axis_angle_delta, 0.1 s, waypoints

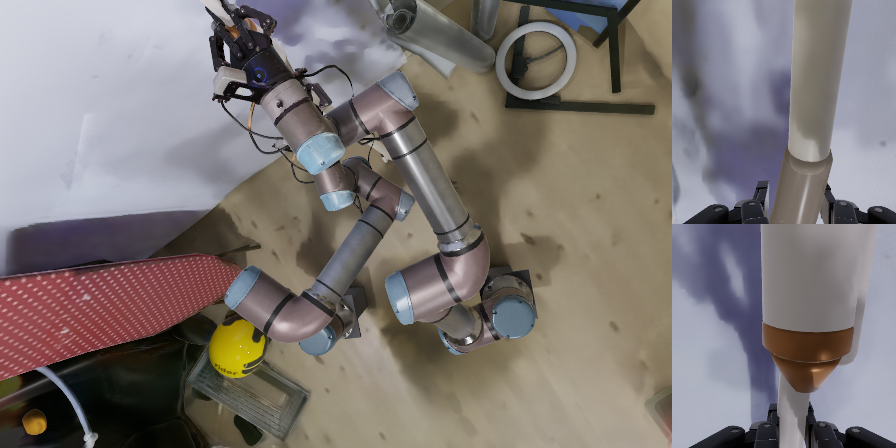R 766 86 1101, 91 39 13, -39 92 -1, 21. L 710 81 839, 96 10 25, -8 99 -8, 43. Camera 393 -252 1745, -3 31 -95, -20 -93 -30

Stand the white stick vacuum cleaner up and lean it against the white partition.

right position: 0.9 0.2 -0.6; rotation: -0.04 0.20 -0.98 0.2; gripper: 0.1
left position: 0.4 0.1 -0.6; rotation: 0.30 0.95 0.06 0.3; gripper: 0.3
